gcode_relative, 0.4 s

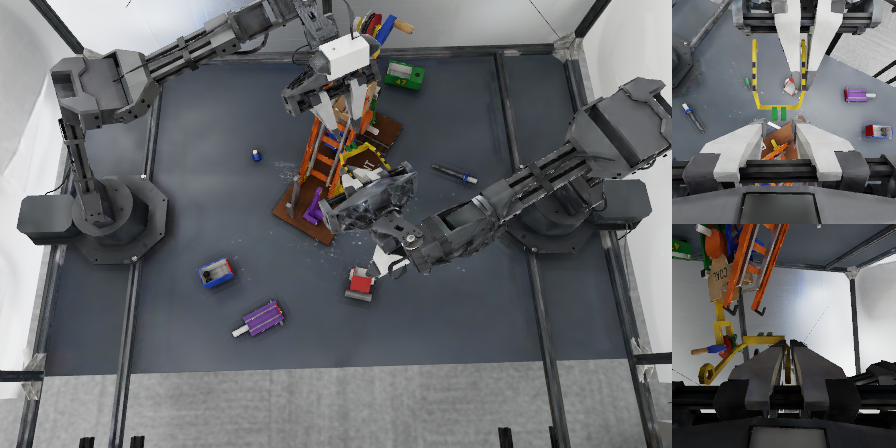R -20 -27 304, 76 42 -49, -44 89 8, 5. L 50 -26 313, -64 -28 -72, -46 89 6, 27. Camera -319 -13 968, 30 1 -95, -2 -100 -1

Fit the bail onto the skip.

T1 G91 G1 X0.0 Y0.0 Z0.0 A0.0 B0.0 C0.0 S0.0
T2 G91 G1 X-8.8 Y-4.0 Z-9.3
